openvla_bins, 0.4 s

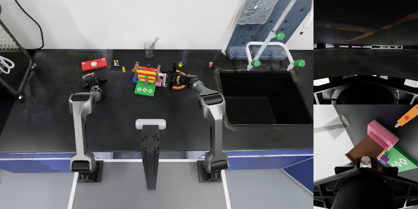R 40 -180 1178, -68 -28 68, -13 96 25, 19. L -419 -166 1260, -40 -56 73, -91 36 -22, 34. Camera 1038, 2 -50 -87

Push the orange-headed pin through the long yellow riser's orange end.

128 128 128 128 128 128 0 128 128 128 128 128 127 103
